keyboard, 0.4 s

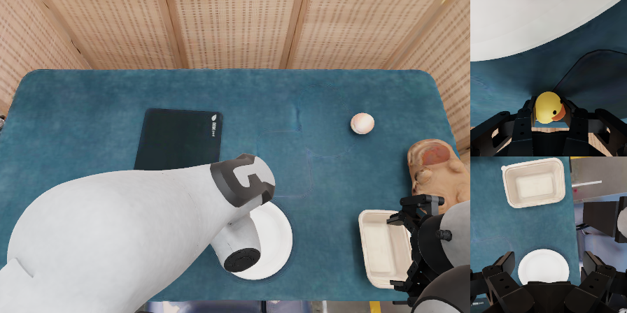R 255 451 15, -2 100 -2, -16 -2 -99, 85. L -45 742 238, -19 67 72, -97 -1 -25, 29. Camera 762, 0 93 36, 100 0 0

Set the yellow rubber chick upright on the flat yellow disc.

L> a1 r24 s2 k9 l2 x29
